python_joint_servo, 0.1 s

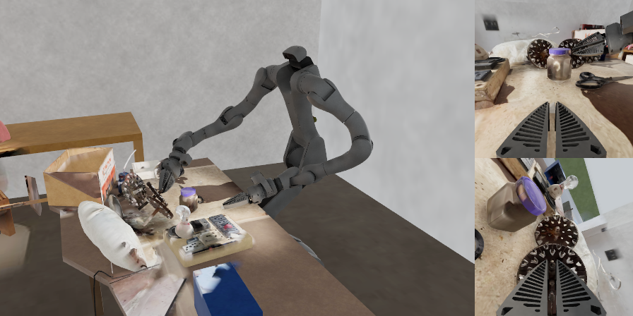R joints -44 -26 -29 -60 -36 40 25, 508 8 80, 50 78 -36, 54 5 84, 13. L joints 113 36 25 -117 -17 -10 28, 251 147 17, 93 -15 -33, -15 -99 1, 11. Base. Camera 823 1754 868, -34 -88 -34, -93 36 0
right.servo_j([-0.770, -0.451, -0.511, -1.049, -0.628, 0.698, 0.429])
right.gripper.move(0.013)
left.servo_j([1.968, 0.632, 0.436, -2.037, -0.297, -0.172, 0.482])
left.gripper.move(0.011)
base.move(0.000, 0.000, 0.000)

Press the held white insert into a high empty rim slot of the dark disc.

right.gripper.move(0.000)
left.servo_j([1.990, 0.645, 0.426, -2.079, -0.297, -0.159, 0.490])
left.gripper.move(0.008)
base.move(0.000, 0.000, -0.001)
